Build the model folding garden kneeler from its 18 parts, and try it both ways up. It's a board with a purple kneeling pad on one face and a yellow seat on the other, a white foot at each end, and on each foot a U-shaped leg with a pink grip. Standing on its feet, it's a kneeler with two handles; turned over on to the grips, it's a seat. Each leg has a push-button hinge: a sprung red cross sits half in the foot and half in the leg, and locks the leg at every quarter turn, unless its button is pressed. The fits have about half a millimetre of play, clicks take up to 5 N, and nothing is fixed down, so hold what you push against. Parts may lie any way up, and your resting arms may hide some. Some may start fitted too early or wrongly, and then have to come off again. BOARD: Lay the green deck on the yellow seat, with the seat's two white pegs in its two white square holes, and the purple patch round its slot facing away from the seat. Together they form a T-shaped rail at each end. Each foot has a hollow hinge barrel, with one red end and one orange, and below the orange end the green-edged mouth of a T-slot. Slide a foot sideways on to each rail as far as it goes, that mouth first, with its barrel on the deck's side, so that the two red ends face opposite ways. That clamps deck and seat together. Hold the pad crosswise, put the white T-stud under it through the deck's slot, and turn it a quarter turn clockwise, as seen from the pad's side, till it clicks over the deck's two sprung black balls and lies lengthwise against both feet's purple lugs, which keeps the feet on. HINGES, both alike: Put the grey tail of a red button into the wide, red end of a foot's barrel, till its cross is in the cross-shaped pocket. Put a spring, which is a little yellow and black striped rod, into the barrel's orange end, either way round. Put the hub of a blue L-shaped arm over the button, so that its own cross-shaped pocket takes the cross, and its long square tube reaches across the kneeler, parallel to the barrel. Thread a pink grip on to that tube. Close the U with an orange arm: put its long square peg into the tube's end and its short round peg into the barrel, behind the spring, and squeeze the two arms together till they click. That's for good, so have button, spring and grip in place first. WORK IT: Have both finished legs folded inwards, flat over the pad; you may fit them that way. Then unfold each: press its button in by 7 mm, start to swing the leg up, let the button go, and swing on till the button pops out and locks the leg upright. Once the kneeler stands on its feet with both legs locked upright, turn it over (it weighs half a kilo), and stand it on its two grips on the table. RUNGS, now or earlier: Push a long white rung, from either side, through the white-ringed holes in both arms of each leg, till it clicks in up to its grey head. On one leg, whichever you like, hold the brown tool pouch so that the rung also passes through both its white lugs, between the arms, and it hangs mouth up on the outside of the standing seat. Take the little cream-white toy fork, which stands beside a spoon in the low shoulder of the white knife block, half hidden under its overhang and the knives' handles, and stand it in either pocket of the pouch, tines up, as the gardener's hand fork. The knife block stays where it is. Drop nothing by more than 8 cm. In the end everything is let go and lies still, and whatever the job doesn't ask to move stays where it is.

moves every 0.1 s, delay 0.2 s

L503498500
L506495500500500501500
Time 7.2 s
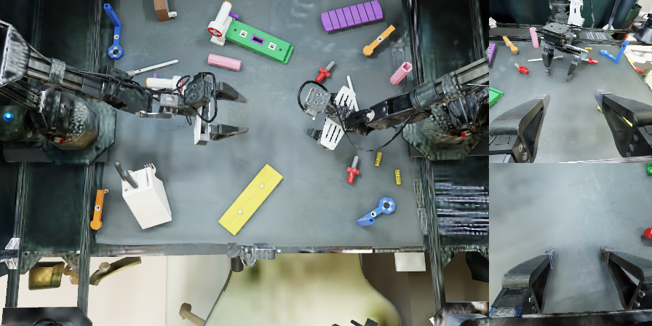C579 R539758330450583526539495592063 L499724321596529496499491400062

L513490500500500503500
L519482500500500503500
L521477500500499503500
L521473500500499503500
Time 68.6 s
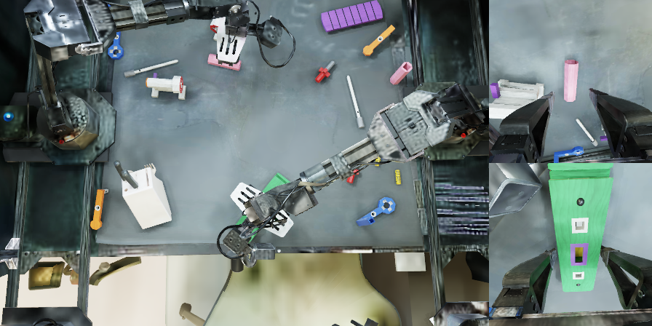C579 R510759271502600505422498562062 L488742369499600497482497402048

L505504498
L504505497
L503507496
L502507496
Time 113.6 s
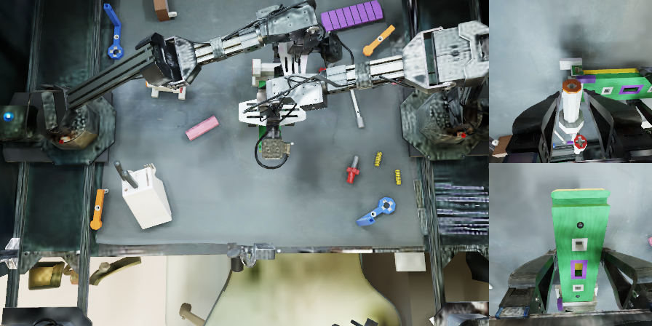C579 R514750325500600500400500499054 L517741356483598494503494400031

L504470502500500488500
L503476502500500490500
L500485502499500494500
L499490503500500497500
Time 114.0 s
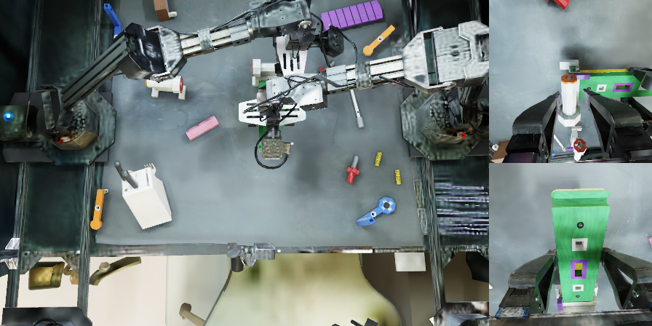C579 R514750325500600500400500499054 L519735355494600495503495400031

L498491503
L498492504
R500501500 L499491504
R500503500 L499492504
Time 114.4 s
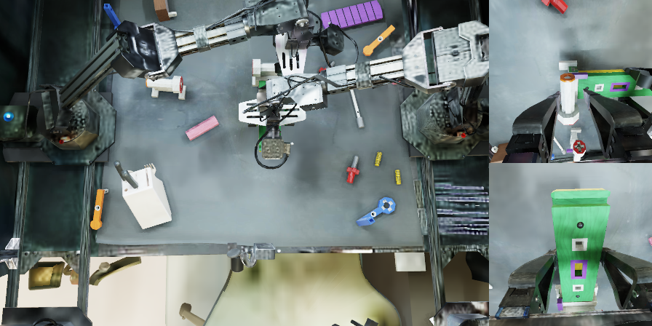C579 R514750325500600500400500499054 L519733355497600494502494400031

R500507500502500500490 L499493504
R500511500 L500494503
R501514499503500499490 L499497502
R504517499503500499490
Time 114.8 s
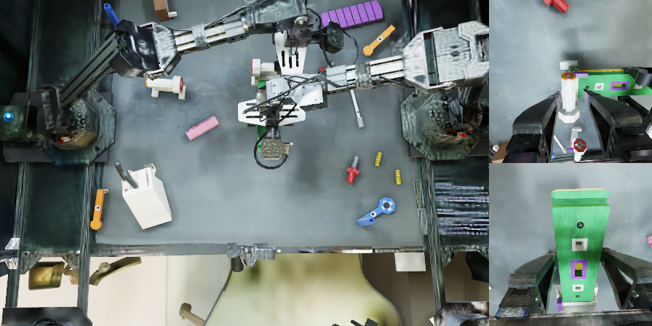C579 R513750325498600501400498499054 L519732356498600494502495400031

R505518499503500498490
R505517500503500498490
R504514500502500498490
R504513500502500498490
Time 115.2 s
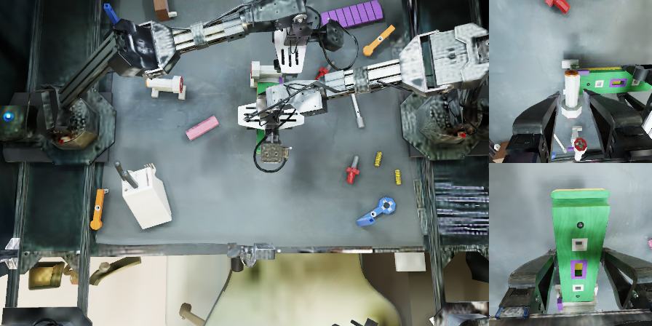C579 R513753325497600504400497500054 L518731356498600495502495400031

R504512500
R505513500502500498490
R505512500502500498490
R505512500
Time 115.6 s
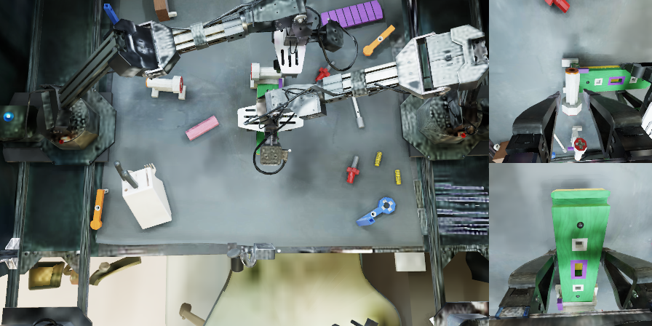C579 R513756325497600506400497500054 L518731356498600495502495400031

R504512500
R505511501
R505508501
R505507501
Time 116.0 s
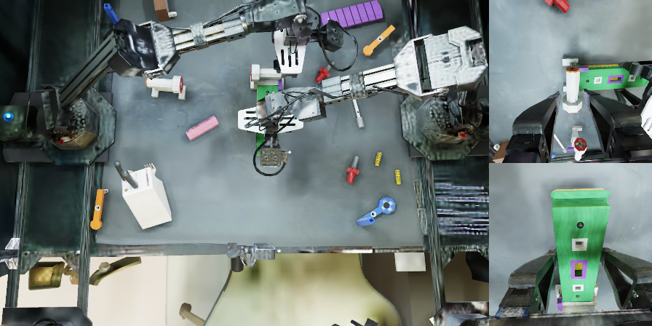C579 R513757325497600507400497500054 L518731356498600495502495400031

R504507501
R504507500
R504505500
R502503500
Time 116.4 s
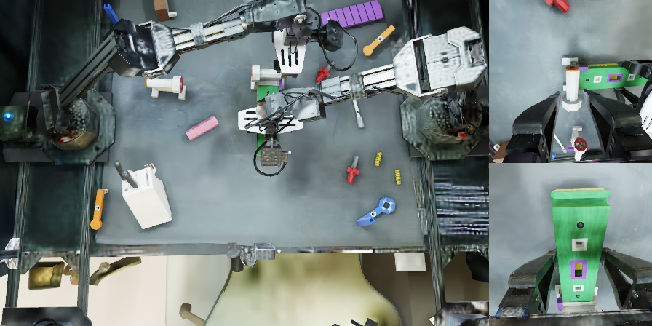C579 R513758325498600507400498500054 L518731356498600495502495400031

hold
hold
hold
R501501500501500499514 L491501506
R501501500501500499510 L482501512
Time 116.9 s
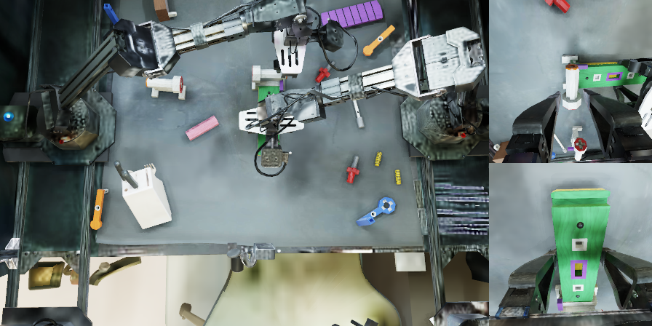C579 R514759325498600508400498500054 L518731356498600495502495400031

R500501500500500500509 L474499519
L468499523
L465501524
L475502517
